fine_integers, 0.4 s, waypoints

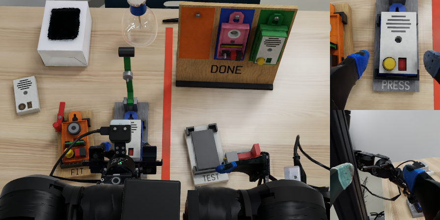R 94 -96 289, 9 97 22, 99 -7 -11, 65. L 247 88 73, 71 2 -70, 3 -100 -1, 72. Camera -99 -8 1012, 42 1 -91, 2 -100 0
9350,-9567,28898,-11419,-9244,-12889,6465,24708,8828,7339,-28843,-356,-12037,7194

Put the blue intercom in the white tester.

9358,-9560,28888,-11428,-9263,-12877,6506,25869,8573,3831,-28954,-193,-12088,7266
